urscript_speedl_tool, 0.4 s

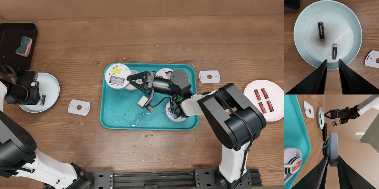R -51 665 291, -97 2 25, -5 -99 -11, 23. L -438 747 245, -2 99 16, 100 2 0, 27. Camera 809, -1 94 33, 100 1 0

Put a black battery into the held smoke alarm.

speedl(in_tool([0.000, 0.000, 0.000, 0.00, 0.00, 0.00]), a=5) # right
rq_move(255) # right
speedl(in_tool([0.001, -0.001, -0.002, 0.00, 0.00, -0.01]), a=5) # left
rq_move(182) # left
